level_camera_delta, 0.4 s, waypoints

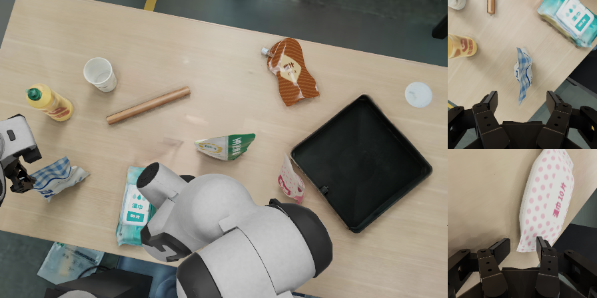R 4 1274 -5, 52 73 -44, 57 -68 -47, 38. L -433 1026 157, 0 100 0, 44 0 -90, 66. Camera 1300, 0 98 19, 100 0 0

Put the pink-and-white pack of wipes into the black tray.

R507503493501502501499 L500500500500500500499
